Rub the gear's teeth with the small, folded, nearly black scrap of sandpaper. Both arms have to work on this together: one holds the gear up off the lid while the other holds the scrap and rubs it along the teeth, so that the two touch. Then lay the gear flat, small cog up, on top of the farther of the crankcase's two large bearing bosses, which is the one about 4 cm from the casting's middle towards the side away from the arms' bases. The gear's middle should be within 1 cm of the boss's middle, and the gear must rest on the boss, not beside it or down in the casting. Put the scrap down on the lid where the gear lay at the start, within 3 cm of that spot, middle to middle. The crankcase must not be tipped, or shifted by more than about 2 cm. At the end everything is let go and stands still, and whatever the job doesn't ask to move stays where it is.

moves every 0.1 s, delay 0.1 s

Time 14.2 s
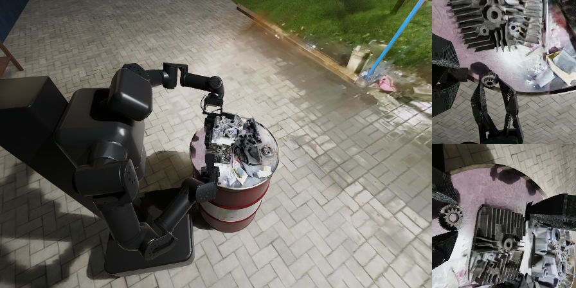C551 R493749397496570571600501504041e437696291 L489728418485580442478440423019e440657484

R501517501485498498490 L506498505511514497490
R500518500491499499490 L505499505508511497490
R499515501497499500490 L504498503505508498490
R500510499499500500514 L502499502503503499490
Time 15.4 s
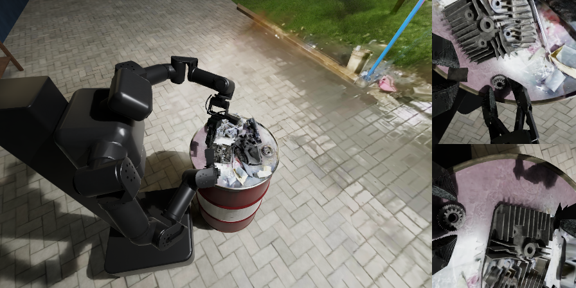C551 R493757397497582558600499506052e444695296 L491728420479589459460453421020e451647481

hold
hold
hold
R500485493 L506502489503500498490
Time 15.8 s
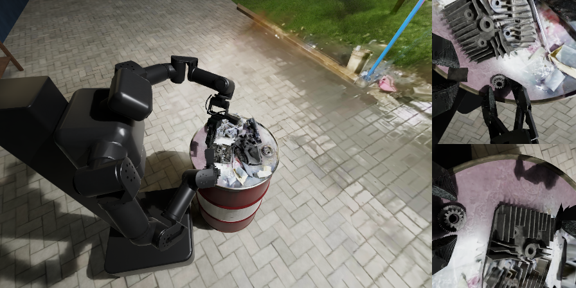C551 R493758397497582558600500506052e444695295 L491728420479588458460453421020e452647481

R501470485 L511505478506500497490
R507463469 L518509462510501495490
R510465455 L523511454514501493490e536489467
R511477442 L523515448516502493490e540491456
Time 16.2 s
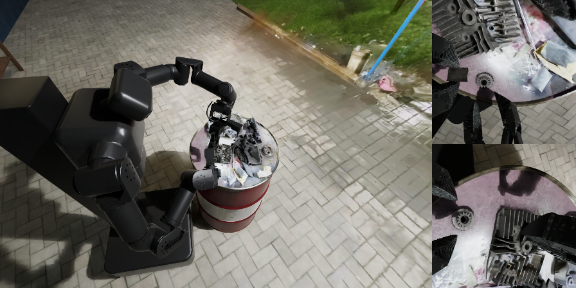C551 R494746388496581558600500507052e445692288 L497731408485594468459465416020e459646474

R511485437 L524520450518502492490
R511490433 L517536462516501492490
R511490434 L509549476515501493490
R509491438 L500549492512501496490
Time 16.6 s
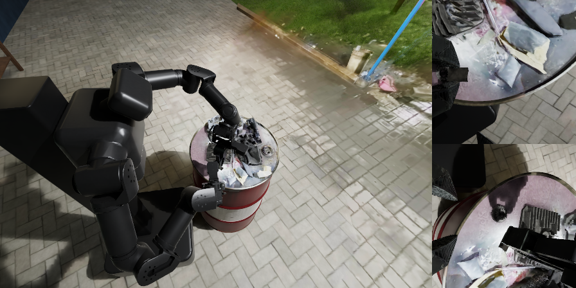C551 R498739364496581558600499507052e440684270 L507741391497600491455491411020e471647456

R508491441e481481472 L496541495507501498490
R506494455e484487482 L498529501503500499490
R504498468 L496520499
R501500485 L499510500500500500514
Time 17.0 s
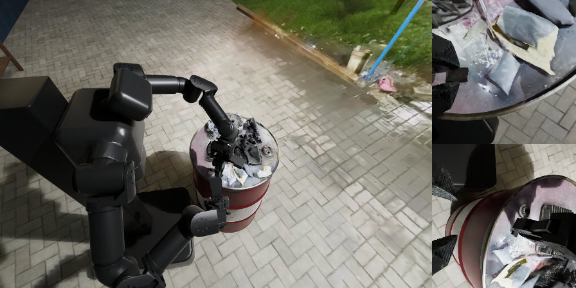C551 R501736344497582558600499507052e434677260 L507756390500600500454500411020e473653448

R500501494 L498505499500500500514
L499502499500500500511e498506498
L499501499500500501505
hold
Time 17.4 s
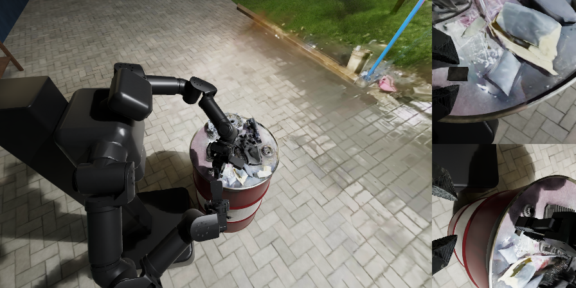C551 R501736342497582557600499506052e433676258 L507758390500600500455500411032e472655447

hold
hold
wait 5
L500490500501500500505
L500480500501500499505
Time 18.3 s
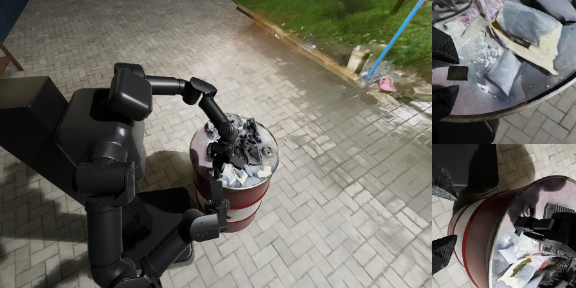C551 R501736342497582557600499506052e433676258 L506757389499600500455500411033e472655448

L489477507500500499517
L476479515499500499515
L470493518499500500518
L469505516500500500511
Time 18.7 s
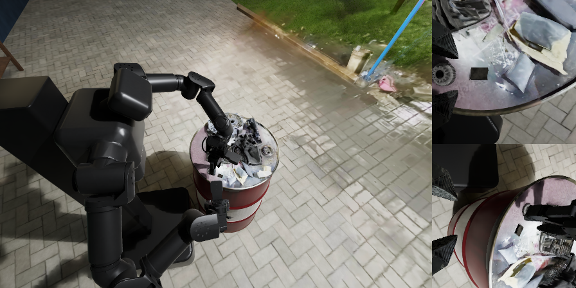C551 R501736342497582557600499506052e433676258 L500750393500600500455500411049e469653455

L480515510500500500506
L491520503
L497518501
L498515500
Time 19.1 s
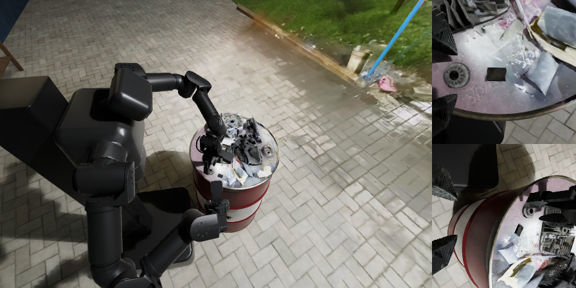C551 R501736342497582557600499506052e433676258 L494755396501600500454500411057e465656461

L498509500500500501472e497509497
L499504500500500501472e497507498
L500501500500499500479
L500500500500500500490
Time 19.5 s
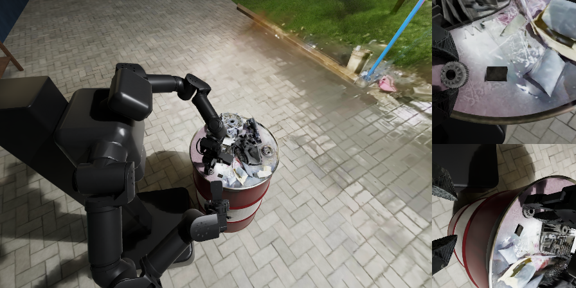C551 R501736342497582557600499506052e433676258 L493758396500600500454500411040e464659460

L500500500500500500490
L500500500500500500490
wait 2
L500489500
L500477500
L504459502
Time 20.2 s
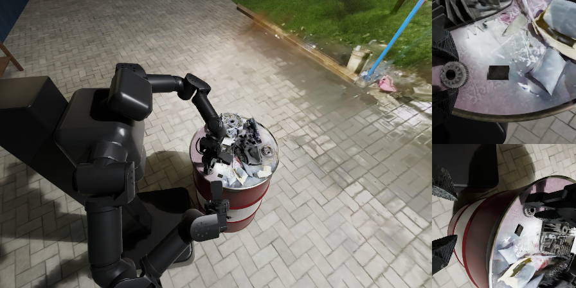C551 R501736342497582557600499506052e433676258 L492755396499600500455500411040e464658461

L505447504
L511446517500498498490
L516450530499496498490
L521467546499493498490
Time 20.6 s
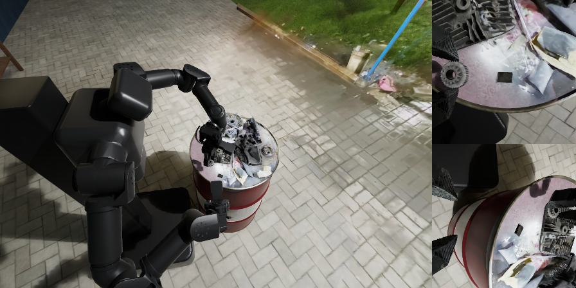C551 R501736342497582557600499506052e433676258 L494736400499600500456499410040e464649467

L524482553499492497490
L523493558499491498490
L523496558499491499490
L523497559499491499490
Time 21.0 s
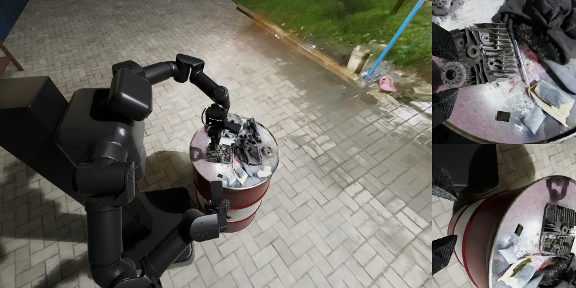C551 R501736342497582557600499506052e433676258 L502730422501600498466498406040e457643478

L523497558499491498490
L522497559499490498490
L522497558499490499490
L522498558499491499490
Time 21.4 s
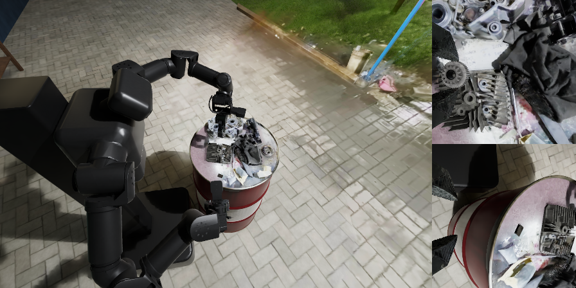C551 R501736342497582557600499506052e433676258 L511730445503600497478497402040e452640483

L522497557498491499490
L522496557498490499490
L522496556498491498490
L520503548499493498490
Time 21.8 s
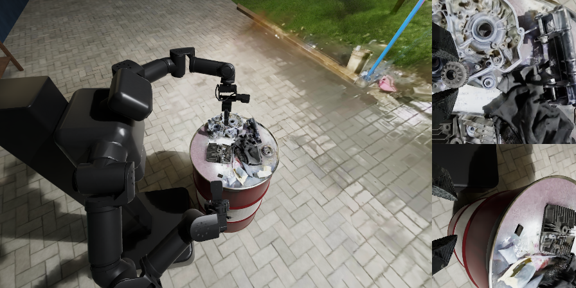C551 R501736342497582557600499506052e433676258 L520730470505600495490495401040e453638482

L518509544499494499490e515490489
L512514528499496500490e514494488
L506514521
L502509507
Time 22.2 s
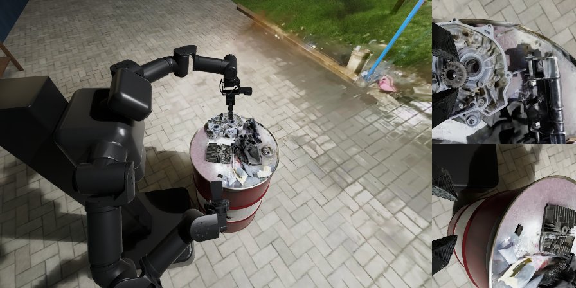C551 R501736342497582557600499506052e433676258 L526734485507600494498494400040e457636479

L500503502
hold
hold
hold
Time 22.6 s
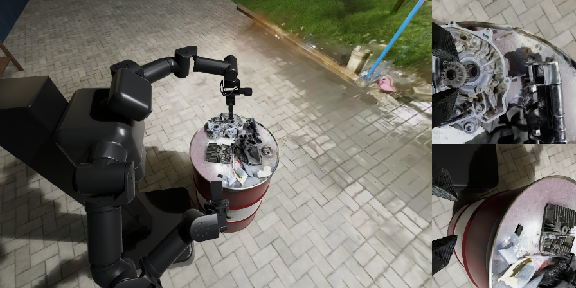C551 R501736342497582557600499506052e433676258 L526736486506600494498494400040e458637478

hold
L504507502
L507514504
L504516503
L501515502
L499511501
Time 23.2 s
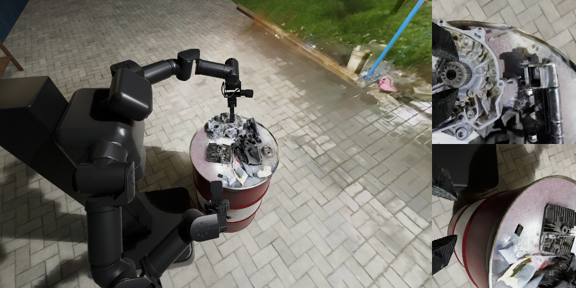C551 R501736342497582557600499506052e433676258 L529740487507600494498494400040e461639475

L498507499
L499504500500500500514
L500503500500500500514
L500501500500500500511
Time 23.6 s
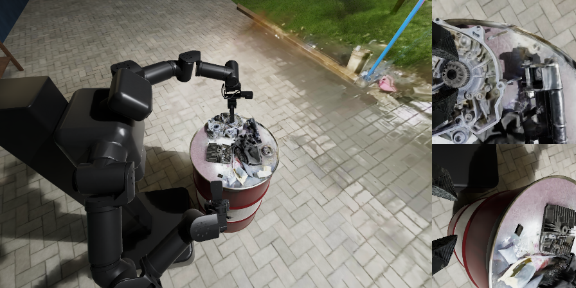C551 R501736342497582557600499506052e433676258 L528743487507600494498494400045e462640474

L499501500500500500505
hold
hold
hold
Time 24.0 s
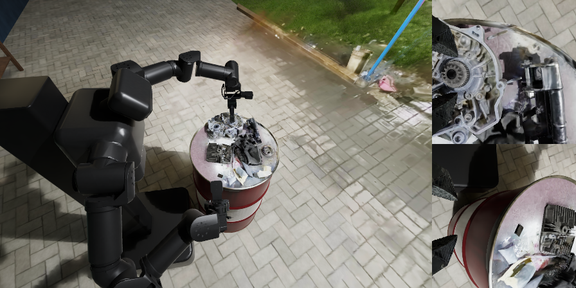C551 R501736342497582557600499506052e433676258 L528743487507600494498494400053e461640474

hold
L499492500
L499485501
L498469501
L496458500
L490456495
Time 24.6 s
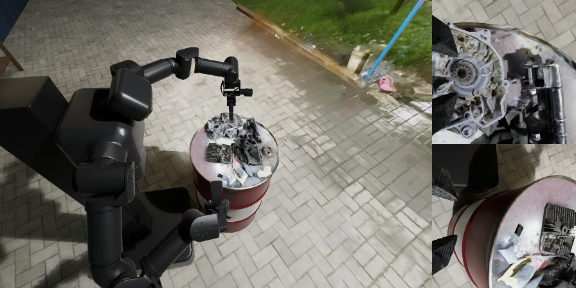C551 R501736342497582557600499506052e433676258 L526735487506600494498494400053e459637477

L483460489
L483472490
L488482492
L493492496e493492505
